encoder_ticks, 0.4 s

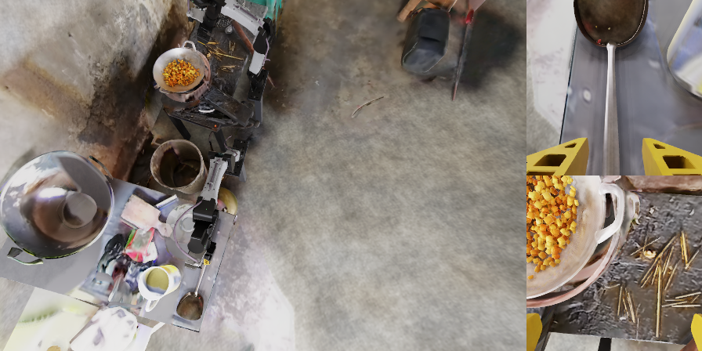R joints -12 78 97 -84 -5 -11, 277 -271 300, 43 0 -90, 1 -100 0, 94. L joints 94 117 131 -58 4 3, -26 767 310, 2 72 -69, 100 -2 1, 34. Camera -253 660 1458, 6 -24 -97, -97 -24 0
1914,2934,3148,1095,1993,1923,94,3112,3383,3540,1390,2096,2085,34

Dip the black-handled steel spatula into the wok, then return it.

1914,2934,3148,1095,1993,1923,94,3115,3367,3534,1390,2096,2087,34
